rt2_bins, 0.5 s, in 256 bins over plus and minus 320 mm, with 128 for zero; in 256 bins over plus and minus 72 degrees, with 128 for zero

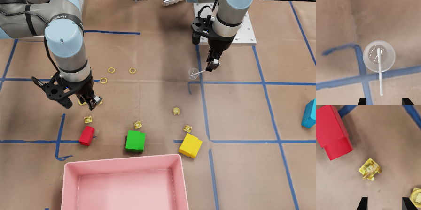R 442 -160 58, 0 0 -100, -61 -79 0, 36. L 294 256 84, 0 -3 -100, -98 18 0, 36. Camera 866 16 804, -49 6 -87, 2 100 6

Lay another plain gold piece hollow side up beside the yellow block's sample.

0 103 96 121 128 128 99 150 128 128 128 128 128 128 149
